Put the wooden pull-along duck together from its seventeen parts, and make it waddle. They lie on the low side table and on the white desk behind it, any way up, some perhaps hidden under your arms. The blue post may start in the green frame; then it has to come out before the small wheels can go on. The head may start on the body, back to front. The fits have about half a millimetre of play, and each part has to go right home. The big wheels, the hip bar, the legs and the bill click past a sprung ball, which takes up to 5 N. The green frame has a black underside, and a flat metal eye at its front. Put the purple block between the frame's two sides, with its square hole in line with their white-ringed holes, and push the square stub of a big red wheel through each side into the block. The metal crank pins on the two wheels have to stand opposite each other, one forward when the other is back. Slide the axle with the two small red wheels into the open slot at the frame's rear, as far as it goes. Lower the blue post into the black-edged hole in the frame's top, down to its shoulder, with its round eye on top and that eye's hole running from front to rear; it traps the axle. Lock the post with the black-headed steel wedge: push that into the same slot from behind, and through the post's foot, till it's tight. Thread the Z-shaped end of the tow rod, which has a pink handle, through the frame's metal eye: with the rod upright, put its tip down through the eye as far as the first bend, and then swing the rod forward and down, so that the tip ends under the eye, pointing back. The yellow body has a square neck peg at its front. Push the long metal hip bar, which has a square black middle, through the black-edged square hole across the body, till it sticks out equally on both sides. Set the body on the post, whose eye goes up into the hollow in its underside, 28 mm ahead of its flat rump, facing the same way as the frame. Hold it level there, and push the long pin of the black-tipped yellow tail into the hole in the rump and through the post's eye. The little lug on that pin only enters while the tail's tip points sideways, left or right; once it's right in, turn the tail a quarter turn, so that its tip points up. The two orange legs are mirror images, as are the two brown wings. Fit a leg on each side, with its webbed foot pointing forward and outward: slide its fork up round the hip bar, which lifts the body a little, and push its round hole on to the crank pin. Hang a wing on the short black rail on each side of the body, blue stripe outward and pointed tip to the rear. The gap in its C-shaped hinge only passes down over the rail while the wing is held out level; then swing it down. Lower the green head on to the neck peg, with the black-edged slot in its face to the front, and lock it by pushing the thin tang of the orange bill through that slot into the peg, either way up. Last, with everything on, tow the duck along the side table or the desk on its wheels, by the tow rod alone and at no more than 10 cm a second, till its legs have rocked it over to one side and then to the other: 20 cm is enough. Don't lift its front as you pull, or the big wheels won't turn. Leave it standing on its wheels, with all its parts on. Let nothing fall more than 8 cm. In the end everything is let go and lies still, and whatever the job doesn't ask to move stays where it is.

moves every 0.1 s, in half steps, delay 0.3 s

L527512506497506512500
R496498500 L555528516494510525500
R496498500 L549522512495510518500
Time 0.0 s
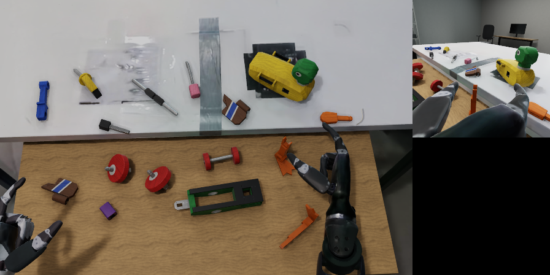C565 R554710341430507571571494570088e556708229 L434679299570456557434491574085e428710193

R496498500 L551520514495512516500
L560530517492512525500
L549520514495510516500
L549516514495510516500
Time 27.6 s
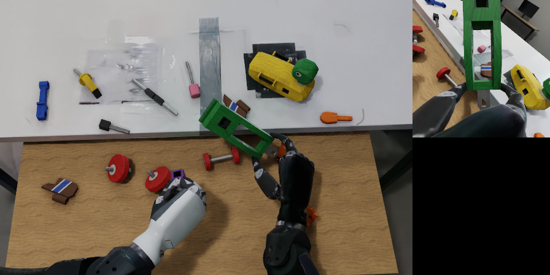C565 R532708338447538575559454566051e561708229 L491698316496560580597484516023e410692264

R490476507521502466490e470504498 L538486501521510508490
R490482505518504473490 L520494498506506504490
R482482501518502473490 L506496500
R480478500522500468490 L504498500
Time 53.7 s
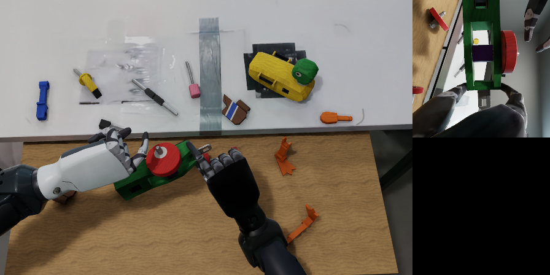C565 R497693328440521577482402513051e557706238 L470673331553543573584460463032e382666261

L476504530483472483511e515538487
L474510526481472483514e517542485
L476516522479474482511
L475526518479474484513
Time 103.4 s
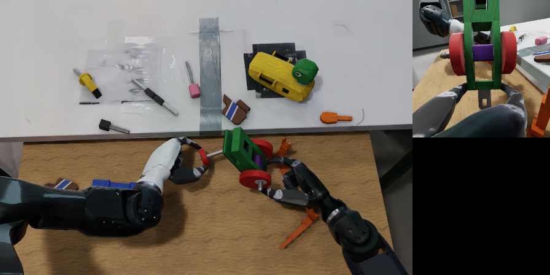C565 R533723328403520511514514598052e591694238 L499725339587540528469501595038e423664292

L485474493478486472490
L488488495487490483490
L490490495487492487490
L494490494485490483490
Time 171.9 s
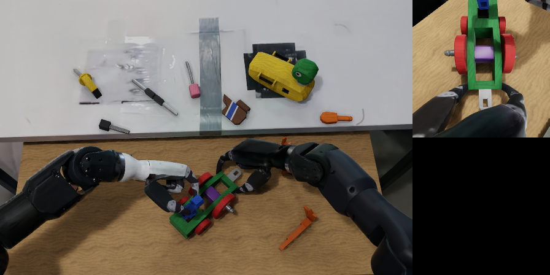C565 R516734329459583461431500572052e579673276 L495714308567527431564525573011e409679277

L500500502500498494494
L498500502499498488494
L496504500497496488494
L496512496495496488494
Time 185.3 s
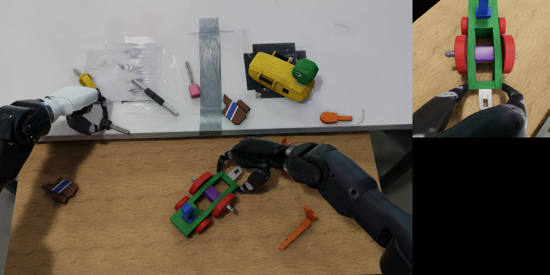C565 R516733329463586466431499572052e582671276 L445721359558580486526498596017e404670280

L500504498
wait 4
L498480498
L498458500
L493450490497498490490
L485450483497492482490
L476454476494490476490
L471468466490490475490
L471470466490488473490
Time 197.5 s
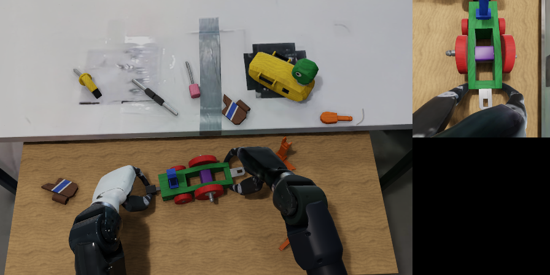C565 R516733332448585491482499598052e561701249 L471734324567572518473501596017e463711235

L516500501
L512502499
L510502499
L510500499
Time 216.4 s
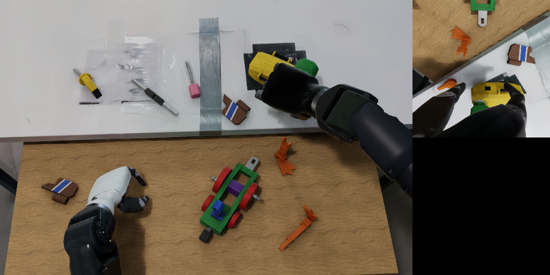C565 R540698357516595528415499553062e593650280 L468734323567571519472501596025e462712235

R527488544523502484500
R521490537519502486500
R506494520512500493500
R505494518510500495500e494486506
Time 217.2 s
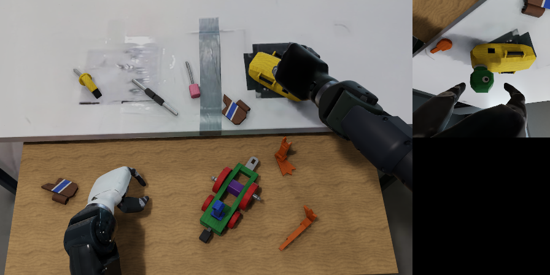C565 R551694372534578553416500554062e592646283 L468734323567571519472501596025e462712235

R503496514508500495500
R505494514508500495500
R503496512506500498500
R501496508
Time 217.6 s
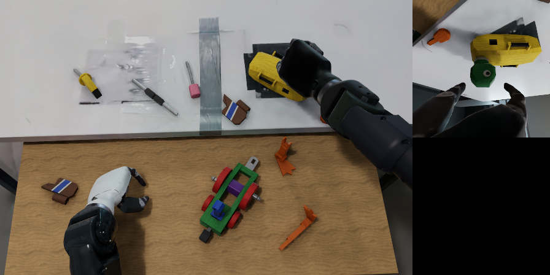C565 R553693375537573557416501554062e591645283 L468734323567571519472501596025e462712235

R498496504
R496496502
R496496502
R498498502
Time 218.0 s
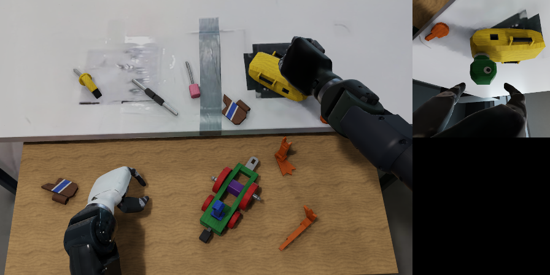C565 R554693377539571559416501554062e591645283 L468734323567571519472501596025e462712235

R498498502
R496498502
hold
hold
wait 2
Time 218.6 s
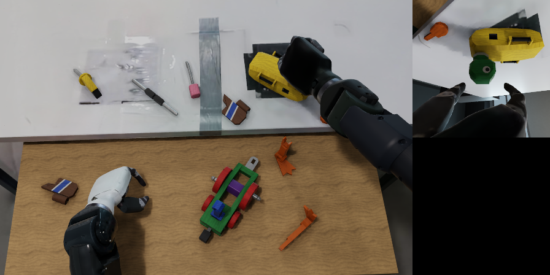C565 R554693377538571559416500554062e590645284 L468734323567571519472501596025e462712235

R504514506
R507524510
R509530507
R506526506
R506524504
R506522504
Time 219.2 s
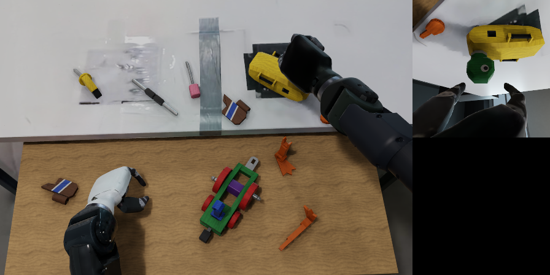C565 R554694379538570560416499554062e589646284 L468734323567571519472501596025e462712235

R504520504
R504520504
R504518504
R504516502
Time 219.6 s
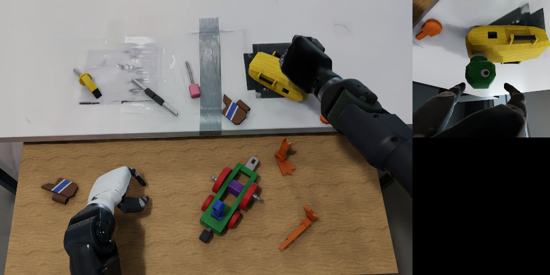C565 R556697381538570561416499554062e587647285 L468734323567571519472501596025e462712235

R502512498
R500508496
R500506496498498498460
R500506496498498498460
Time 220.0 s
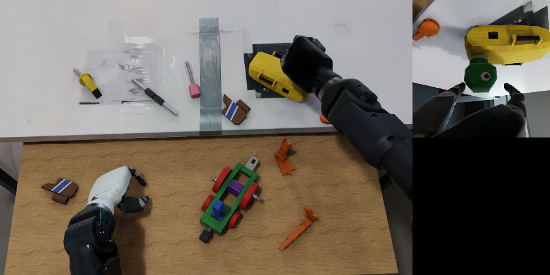C565 R556698382538570561416499554062e586648285 L468734323567571519472501596025e462712235

R498506496498498500460
R498506496498498500460
R500506496498498500460
R500506496498500500460
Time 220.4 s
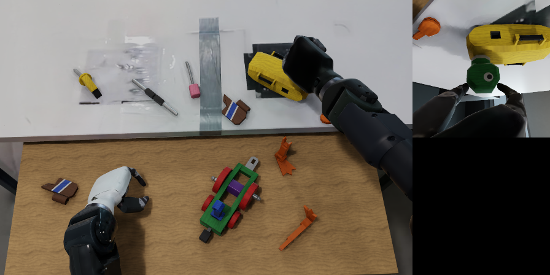C565 R557698382539569561416500554046e586648285 L468734323567571519472501596025e462712235

R500506496
R500504498
R498504498
R500504498
R500504498
R500504498
R500504498
R498504498
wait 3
R500492500
R502480500
R500474500
R502468504
R505456508
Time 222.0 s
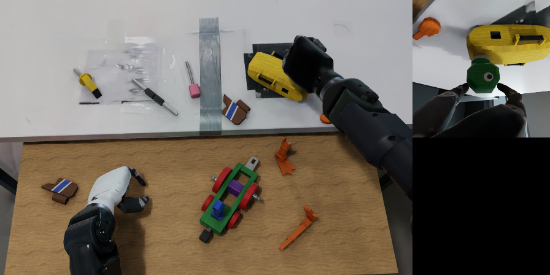C565 R557698382538570560416500554046e586648285 L468734323567571519472501596025e462712235

R505446510506502502490
R505440510506502502490
R505434514508504501490
R507428517508504501490
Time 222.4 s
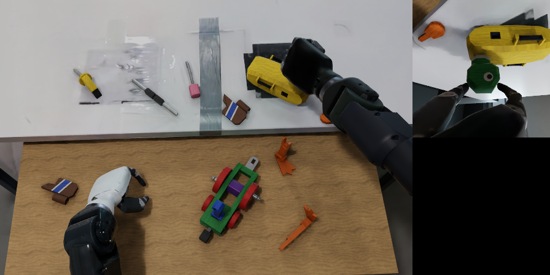C565 R556698380538572558415502553046e587647285 L468734323567571519472501596025e462712235

R508426519508504503490
R510440519510504503490
R507454517510504501490
R507466515508504501490e502480502
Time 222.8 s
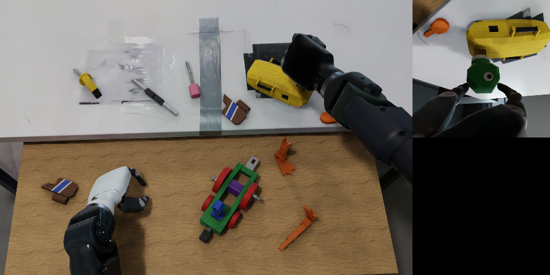C565 R555693379538572558415503552046e589644285 L468734323567571519472501596025e462712235

R507466515508504501490
R509464515508504501490
R507466515508504501490
R507472513508504501490
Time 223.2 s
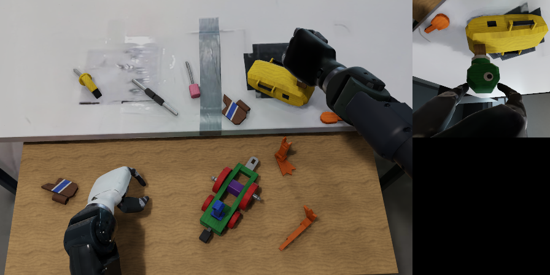C565 R555690379538572558415503553046e589641285 L468734323567571519472501596025e462712235

R505480510
R502492504
hold
hold
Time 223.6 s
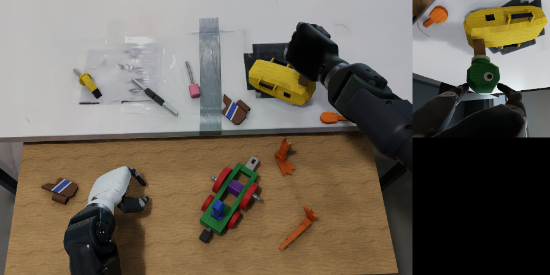C565 R556687381539570559416501554046e589640285 L468734323567571519472501596025e462712235

hold
hold
hold
R510488475500514500490
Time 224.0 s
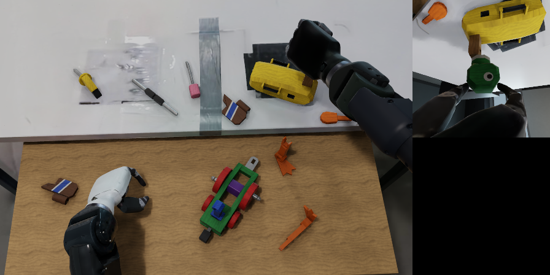C565 R557686381539570560416500554046e590639285 L468734323567571519472501596025e462712235

R522474452500530502490
R525476440500534502490
R528486442500534502490
R525506440498534502490
R523514438500534502490
R519520440500532500490e509552481
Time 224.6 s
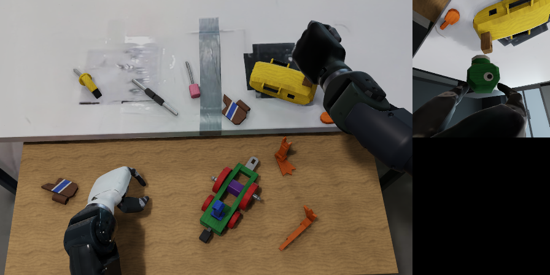C565 R560681374550570552428499570046e595639282 L468734323567571519472501596025e462712235

R517526438498532502490e501564482
R517540438496536506490
R515544439498534504490
R515544441498534502490
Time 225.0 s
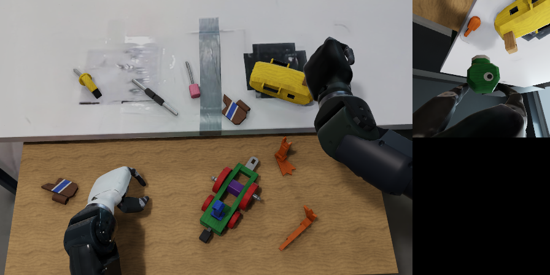C565 R566681363562569539448498585046e597643279 L468734323567571519472501596025e462712235

R517548438498534504490
R520562442499526510490e486604455
R507548457496520506490
R514552451492528503490
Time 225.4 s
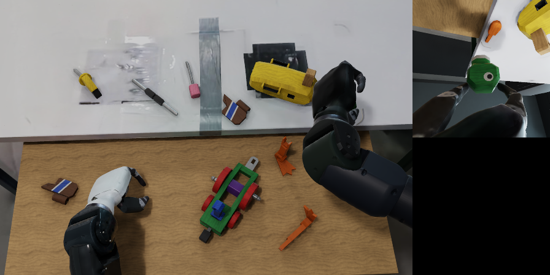C565 R571686352569569523471497596046e595655276 L468734323567571519472501596025e462712235

R510558451489528509490
R525580434487536511490
R521594428489538513490
R508564453493524509490
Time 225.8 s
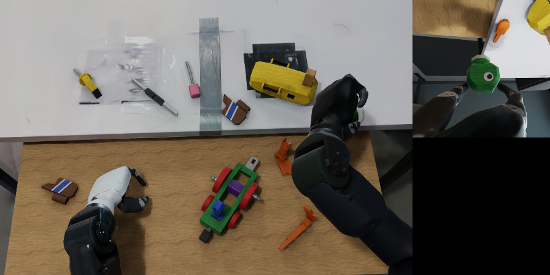C565 R573688347572567518482493598046e584679268 L468734323567571519472501596025e462712235

R509560457494522506490
R517556457498526502490e445536460
R513552461498522502490e443532464
R507566459494520506490
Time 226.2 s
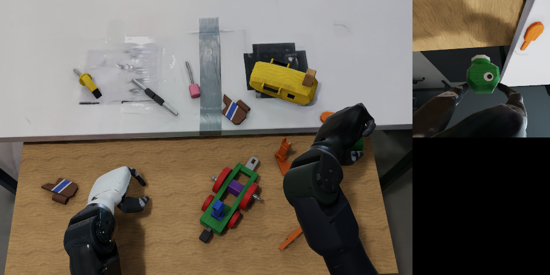C565 R577700337571571501503496600046e567695258 L468734323567571519472501596026e462712235

R511566459496522504490
R513562463498522502490e447522468
R510560469496516500490e446518470
R500558474496512504490
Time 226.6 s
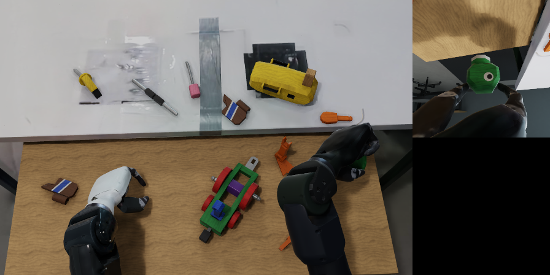C565 R580709330569572490519495598046e558700253 L468734323567571519472501596026e462712235

R500548478496510502490
R505536484498508500490
R503528488498506500490
R503522490e479504492
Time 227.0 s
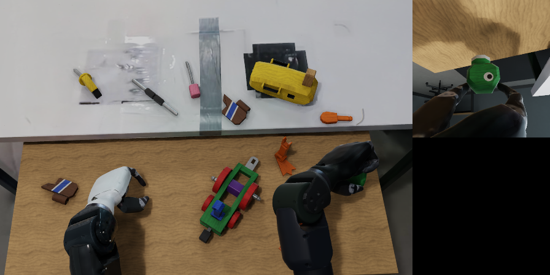C565 R582718325567572482530495595046e551703248 L468734323567571519472501596026e462712235

R502520496e479502494
R498522496
R498522496
R500520496
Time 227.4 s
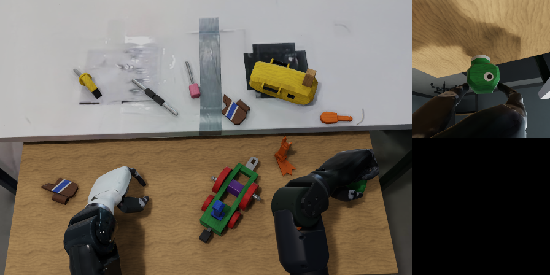C565 R583722324567572480533495594046e549703247 L468734323567571519472501596026e462712235

R502516496
R502510498
R502504498
hold
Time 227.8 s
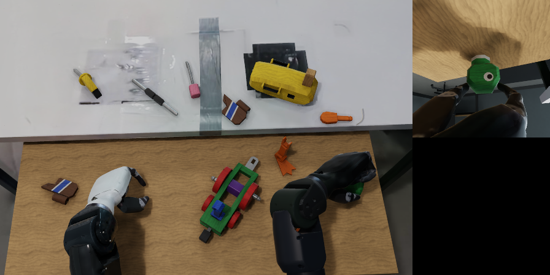C565 R583725324566572480533496594046e548703246 L468734323567571519472501596026e462712235

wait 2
R500508498
R500514498
R500514498498502502490
R500514498
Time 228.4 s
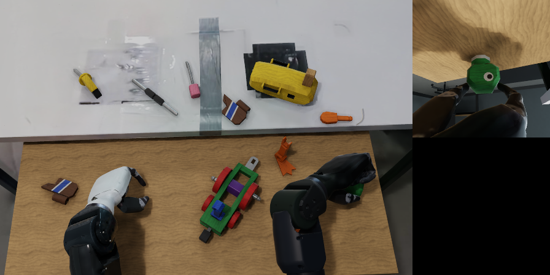C565 R583726323566572479533496594046e548704246 L468734323567571519472501596026e462712235

R498514500
R498512500
R498510500
R498508500
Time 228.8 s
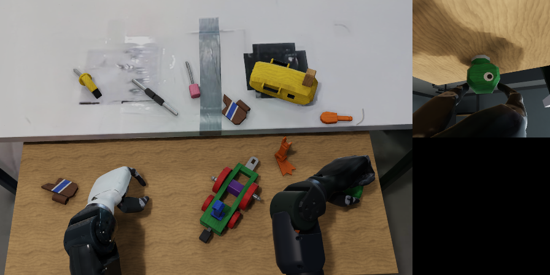C565 R583729323566572478534497594046e548704246 L468734323567571519472501596026e462712235

R498506498
R498506498
R498506498
R498506498
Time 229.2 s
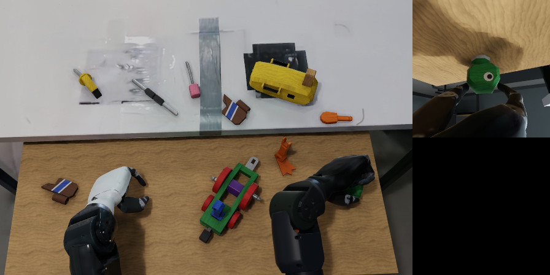C565 R583729323567572479534496594046e547704246 L468734323567571519472501596026e462712235

R498506498
R498506498
R498506498
R498506498
R498504498
R498504498
R498504498
R498504498500500500515
R498504498500500500515
R498504498498500500513
hold
R502492504
R502490504
R502492502
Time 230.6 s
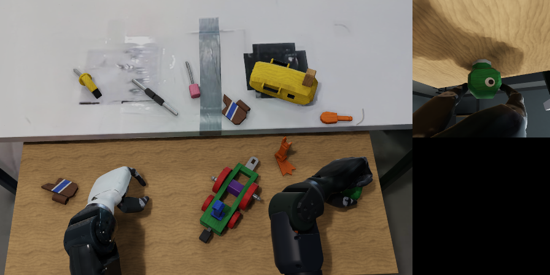C565 R583731323566572478534498594050e547704246 L468734323567571519472501596026e462712235

R488478507
R475462514
R494450525502498506505
R519440535505496512500
R550436548508498521507
R569434559510500527506
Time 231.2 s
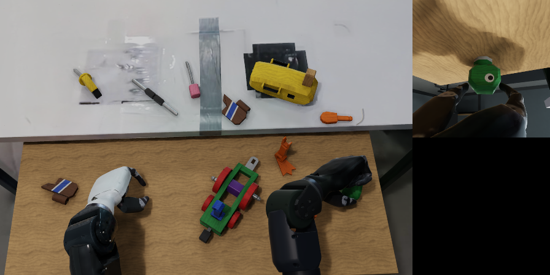C565 R581728323565572477535499594050e547703247 L468734323567571519472501596026e462712235

R559436568512500527508
R542442571512500527507e517454571
R522460552507500517505e498466550
R502468554510500523507
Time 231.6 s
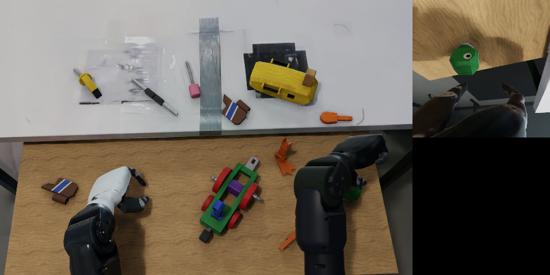C565 R587719332552583482532501595056e552699255 L468734323567571519472501596026e462712235

R489470565512498531507
R485468571513500535508
R482460576515502533507
R488468551510502519505
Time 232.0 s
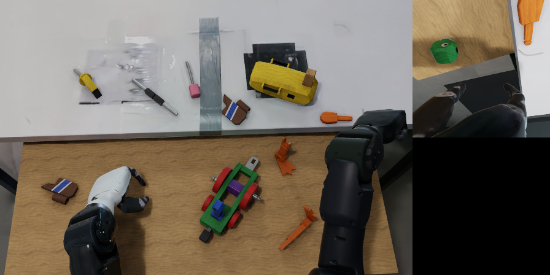C565 R590712343537592487532501595062e554692265 L468734323567571519472501596026e462712235

R479472546508502519505
R464478553510502527505
R469482544510502523500
R465478545510502521500
